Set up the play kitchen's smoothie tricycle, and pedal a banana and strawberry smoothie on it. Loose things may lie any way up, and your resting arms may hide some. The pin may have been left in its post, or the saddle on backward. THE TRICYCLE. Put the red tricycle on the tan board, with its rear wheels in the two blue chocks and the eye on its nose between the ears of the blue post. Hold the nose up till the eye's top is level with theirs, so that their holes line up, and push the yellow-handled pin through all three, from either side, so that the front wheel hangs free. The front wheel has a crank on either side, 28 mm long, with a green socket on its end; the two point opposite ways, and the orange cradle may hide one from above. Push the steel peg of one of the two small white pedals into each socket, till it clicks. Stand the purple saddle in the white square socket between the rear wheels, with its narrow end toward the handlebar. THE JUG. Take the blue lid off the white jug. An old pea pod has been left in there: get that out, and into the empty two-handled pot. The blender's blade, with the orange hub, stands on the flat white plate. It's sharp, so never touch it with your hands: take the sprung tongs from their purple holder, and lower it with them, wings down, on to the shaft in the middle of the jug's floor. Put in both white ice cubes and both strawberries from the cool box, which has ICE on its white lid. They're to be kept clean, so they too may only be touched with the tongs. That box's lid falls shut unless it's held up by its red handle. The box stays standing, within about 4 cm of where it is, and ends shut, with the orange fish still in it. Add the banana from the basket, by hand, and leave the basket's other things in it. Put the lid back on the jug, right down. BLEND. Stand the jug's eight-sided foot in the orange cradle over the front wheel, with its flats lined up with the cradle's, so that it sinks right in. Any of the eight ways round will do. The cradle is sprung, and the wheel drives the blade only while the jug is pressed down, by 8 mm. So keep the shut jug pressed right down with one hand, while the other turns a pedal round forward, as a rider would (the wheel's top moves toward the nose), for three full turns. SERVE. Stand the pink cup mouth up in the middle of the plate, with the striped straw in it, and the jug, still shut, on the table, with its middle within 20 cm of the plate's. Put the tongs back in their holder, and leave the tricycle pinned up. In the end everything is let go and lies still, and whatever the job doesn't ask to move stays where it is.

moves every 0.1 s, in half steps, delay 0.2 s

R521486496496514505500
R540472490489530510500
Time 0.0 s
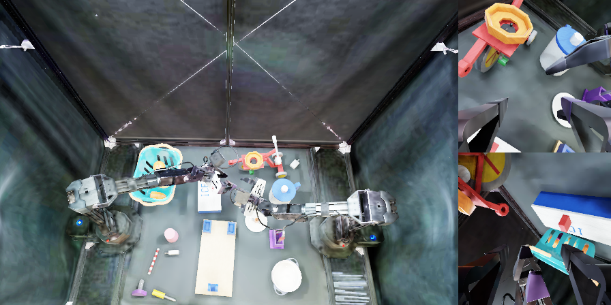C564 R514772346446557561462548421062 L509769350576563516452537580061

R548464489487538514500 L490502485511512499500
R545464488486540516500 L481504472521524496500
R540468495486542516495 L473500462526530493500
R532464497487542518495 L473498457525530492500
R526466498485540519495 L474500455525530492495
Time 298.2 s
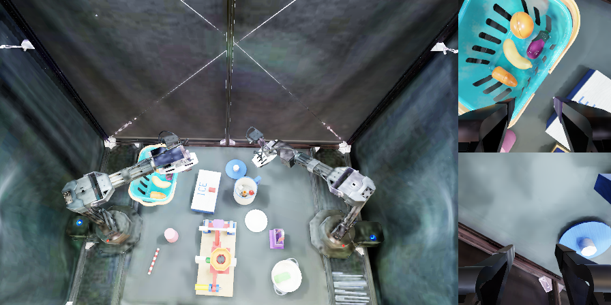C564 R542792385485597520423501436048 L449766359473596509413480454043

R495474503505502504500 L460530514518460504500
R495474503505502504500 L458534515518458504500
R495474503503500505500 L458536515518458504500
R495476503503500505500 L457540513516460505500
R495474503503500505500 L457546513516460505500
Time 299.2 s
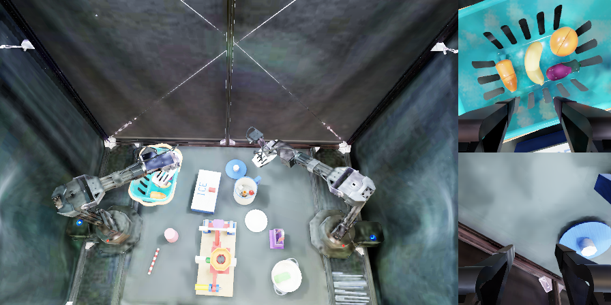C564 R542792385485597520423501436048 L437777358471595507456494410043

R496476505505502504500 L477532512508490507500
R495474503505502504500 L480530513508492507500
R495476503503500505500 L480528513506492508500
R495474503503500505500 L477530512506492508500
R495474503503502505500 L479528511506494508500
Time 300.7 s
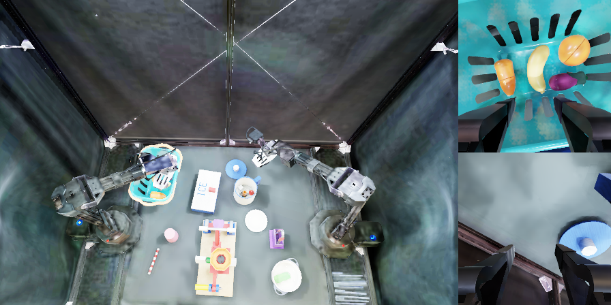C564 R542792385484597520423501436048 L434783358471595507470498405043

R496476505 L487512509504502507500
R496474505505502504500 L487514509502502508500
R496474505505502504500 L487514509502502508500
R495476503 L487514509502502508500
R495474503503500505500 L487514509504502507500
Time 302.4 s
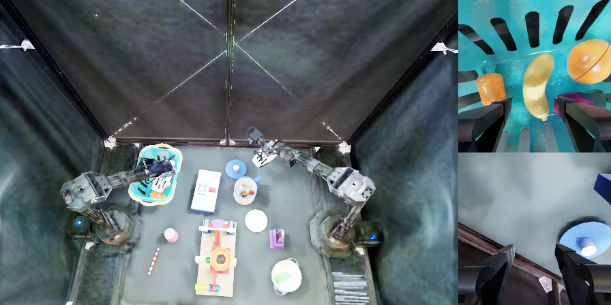C564 R542792385485597520423501436048 L428801361469595507470497405051

R494474505505502504500 L471536506500502509500
R493474504505500504500 L471534506500504509500
R493474504504500507500 L473532505500504509500
R495474503503500505500 L475528504500504509500
R495474503505500504500 L476522506502504508500
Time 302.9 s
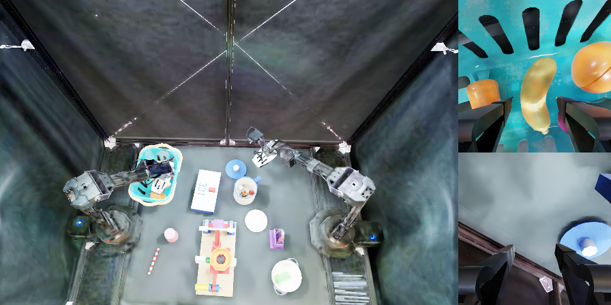C564 R542792385485597520423501436048 L426806361469595507470497405051

R496474505505500504500 L477518503502502508500
R496476505505502504500 L482512505501502506500
R495474503505502504500 L485508506501504506500
R496474505505502504500 L487508505501504506500
R495474503505500504500 L487508505501504506500
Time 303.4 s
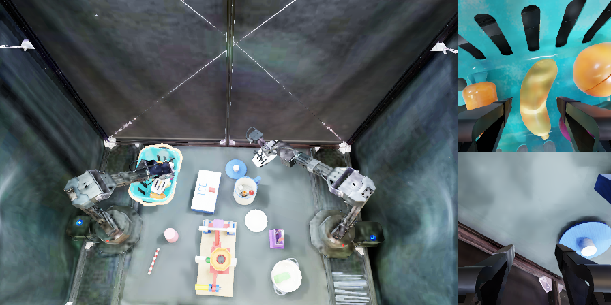C564 R542792385485597520424501436048 L426807361469595508470498405051

R495474503505500504500 L488508506501504506500
R495474503503502505500 L488508506501504506500
R495474503503502505500 L488508508503504505500
R495474503503500505500 L488508508503504505500
R495474503505500504500 L488508508503504505500
R493474504505500504500 L488508508503506505500
R496474505505502504500 L488508508503506505500
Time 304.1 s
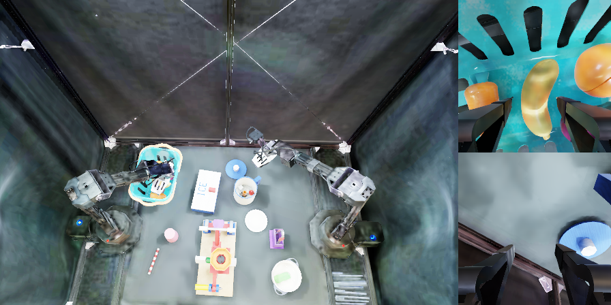C564 R542792385485597520423501436048 L425807361468595507471497404051

R496474505505502504500 L488508508503504505500
R494474505505500504500 L488508508503504505500
R496474505504502507500 L488508508503504505500
R496474505505502504500 L488508508503506505500
R496474505505502504500 L488508508503506505500
R495474503505500504500 L488508508503504505500
R495474503503500505500 L488508508503504505500
R495474503503502505500 L488508508503504505500
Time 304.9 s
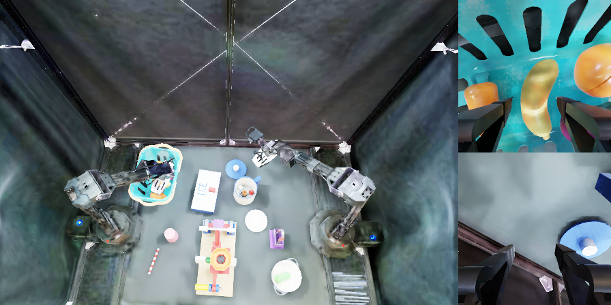C564 R542792385485597520423501436048 L425807361468595507471497404051

R495474503505500504500 L488508506501504506500
R495474503505500504500 L488508508503506505500
R495474503505500504500 L488508508503506505500
R495474503505500504500 L488508508503506505460
R495474503505500504500 L488508508503504505460
R495474503505500504500 L488510508501504506462
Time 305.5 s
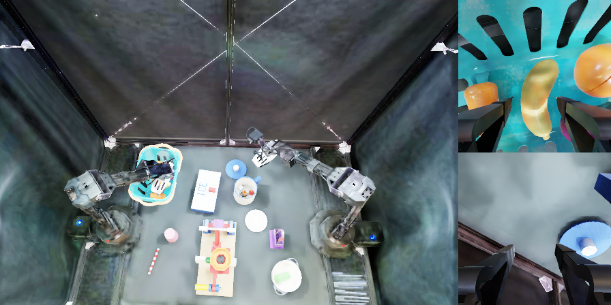C564 R542792385485597520423501436048 L425807361468595507471497404045

R495474503503500505500 L488508508502506504471
R493472504505500504500 L488510506501504506472
R495474503505502504500 L488510506503504505472
R496474505505502504500 L488510506501504506490
R493474504505500504500 L488508506503504505490
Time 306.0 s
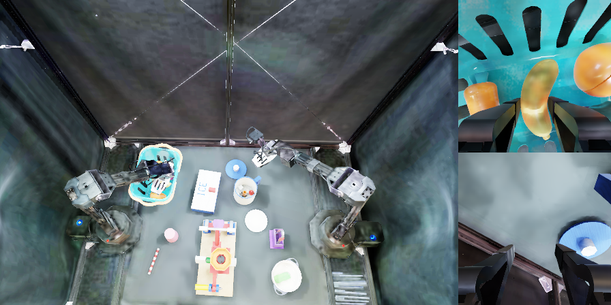C564 R542792385485597520424501436048 L425807361469595507470497405028

R496474505505500504500 L488510506501504506490
R493474504504500507500 L486510507501504506490
R493474504504502507500 L488510508503504505490
R495474503505502504500 L488508506503504505490
R495474503 L488508508503504505490
R496474502 L488508506503504505490
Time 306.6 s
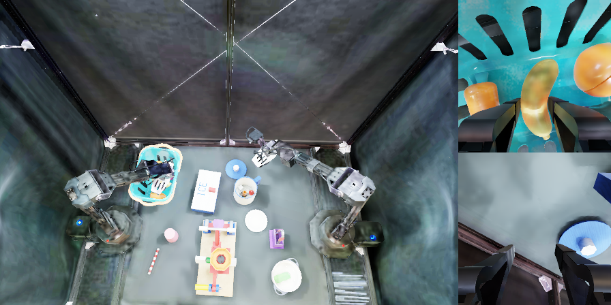C564 R542792385484597520423501436048 L425807361469595507470497405028

R495474503505500504500 L488508508503504505490
R495474503503500505500 L488508508503504505490
R496476502 L486510507501504506490
R495474503503500505500 L488508506501504506490
R496474505505500504500 L488508506503504505490
R495474503505500504500 L486510507503504505490
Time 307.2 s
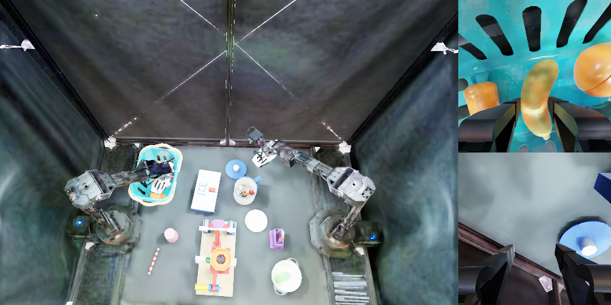C564 R542792385484597520423501436048 L425807361469595507470497405028

R495474503505500504500 L488510508503504505490
R495472503505500504500 L487510509501506506490
R496476505505502504500 L488508508503504505490
R496474505505502504500 L488508506503504505490
R496474505505502504500 L491476505499502503490
R495474503505500504500 L498444501497502499490
R495474503505500504500 L496420505
R495474503503500505500 L493414508
R496474505503502505500 L490408507
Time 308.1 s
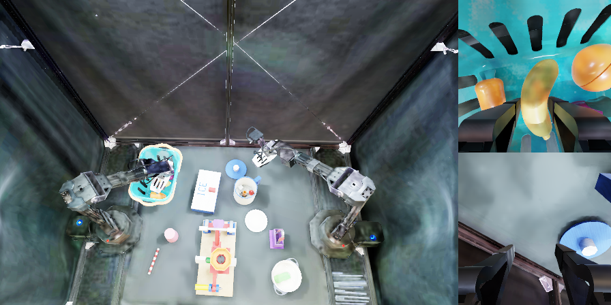C564 R542792385485597520423501436048 L426800360470595505470496405028

R495474503503502505500 L490400507503502505490
R495474503505500504500 L498398483499498494490
R496474505505500504500 L507400458498494483490
R493474504505500504500 L528424458496494479490
R495474503505500504500 L550448467496494479490
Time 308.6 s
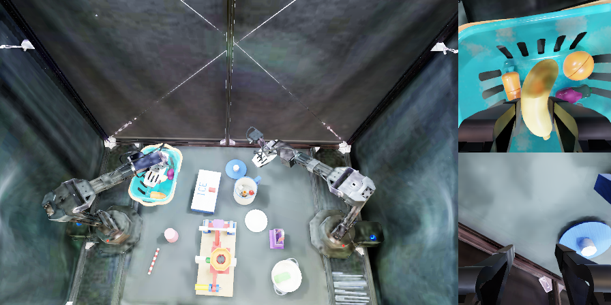C564 R542792385485597520423501436048 L427778357475597503472496404028

R496474505505502504500 L564466476494494480490
R496474505505502504500 L547482487498496488490
R495474503503500505500 L553488493499496489490
R493474504505500504500 L563490496498496488490
R493472504505500506500 L577490496497494486490
